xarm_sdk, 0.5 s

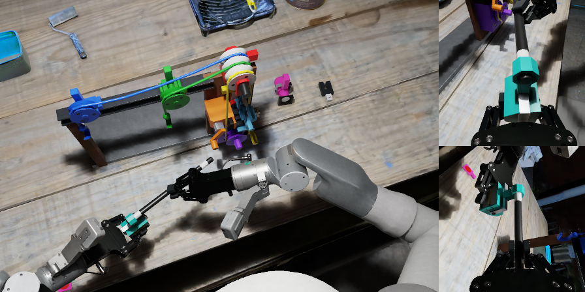R 387 47 221, 18 95 -26, 46 15 87, 11. L 357 155 153, 34 -84 -42, -93 -36 -2, 37. Camera 119 34 1067, 37 -12 -92, -31 -95 0
right.set_servo_cartesian([386.8, 47.2, 220.5, 106.6, -24.3, 162.2])
right.set_gripper_position(140)
left.set_servo_cartesian([357.4, 154.8, 153.1, -177.9, -65.4, -70.5])
left.set_gripper_position(453)

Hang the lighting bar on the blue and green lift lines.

right.set_servo_cartesian([383.1, 55.8, 221.5, 106.5, -24.2, 162.4])
right.set_gripper_position(0)
left.set_servo_cartesian([357.3, 154.7, 153.0, -177.9, -65.4, -70.5])
left.set_gripper_position(0)
